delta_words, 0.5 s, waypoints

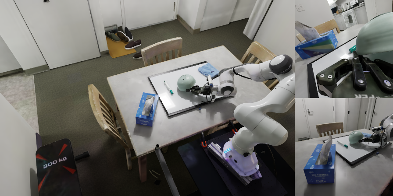R 316 1143 985, -98 12 13, 16 36 92, 6. Camera 1210, 0 78 62, 100 0 0

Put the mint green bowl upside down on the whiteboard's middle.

R right 1 near 1 tipaway 0 open 6
